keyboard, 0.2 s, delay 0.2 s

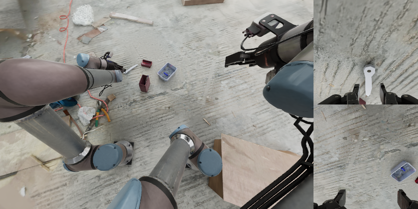R 309 325 285, 3 87 49, -100 2 3, 87. L -297 690 573, 47 77 43, -68 0 74, 38. Camera 754, -2 94 34, 100 2 0

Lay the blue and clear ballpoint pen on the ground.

L> x1
